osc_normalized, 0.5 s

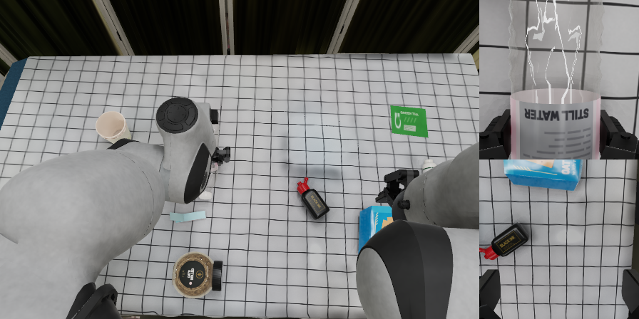R 335 -245 314, 0 2 -100, -100 -2 0, 85. L 525 86 36, 11 -4 -99, 7 -100 5, 54. Camera 238 -23 862, 34 3 -94, 7 -100 0

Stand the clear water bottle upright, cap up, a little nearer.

[0.000, 0.000, 0.000, 0.000, 0.000, 0.000, -1.00, -0.083, -0.005, 0.279, -0.188, 0.496, 0.157, 0.66]
